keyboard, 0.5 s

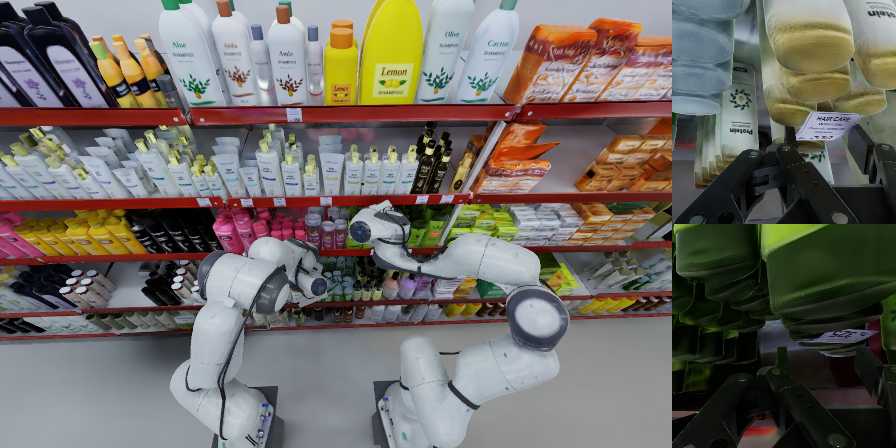R 181 766 767, 31 51 80, -92 -5 39, 55. L -176 1130 658, -35 74 57, -90 -9 -43, 45. Camera 1276, 1 75 66, 100 -1 0

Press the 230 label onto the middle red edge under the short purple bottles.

R> a6 f1 w2 e2 L> x17
